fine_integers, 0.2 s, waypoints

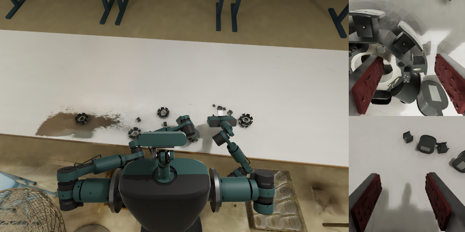R 474 -305 83, 71 2 -71, 2 -100 0, 39. L 386 -128 23, 14 -15 -98, 74 68 1, 43. Camera -111 -43 1155, 48 1 -88, -1 -100 -1
47449,-30531,8333,-28894,-329,-11995,3918,38575,-12845,2328,11881,26967,-1139,4324

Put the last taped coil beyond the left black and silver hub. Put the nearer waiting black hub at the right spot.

47441,-30312,8399,-28872,-377,-12031,3938,37578,-11658,6343,11804,26516,-1583,4260
